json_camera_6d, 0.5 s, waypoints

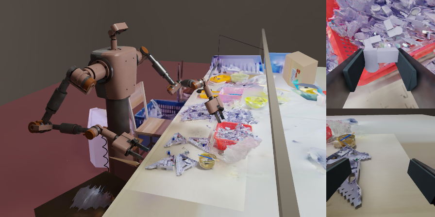R -107 241 1565, 88 44 -18, -35 33 -88, 78. L 399 79 1999, 42 90 5, -67 35 -65, 41. Camera 895, 0 -94 -34
{"right": {"position": [-0.107, 0.241, 1.565], "rotation": [0.325, -0.834, -0.447, -0.349, 0.333, -0.876], "gripper": 0.078}, "left": {"position": [0.399, 0.079, 1.999], "rotation": [0.610, -0.241, -0.755, -0.670, 0.352, -0.653], "gripper": 0.041}}

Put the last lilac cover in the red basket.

{"right": {"position": [-0.107, 0.243, 1.564], "rotation": [0.326, -0.833, -0.447, -0.349, 0.333, -0.876], "gripper": 0.078}, "left": {"position": [0.476, 0.097, 1.998], "rotation": [0.622, -0.248, -0.743, -0.658, 0.349, -0.667], "gripper": 0.030}}
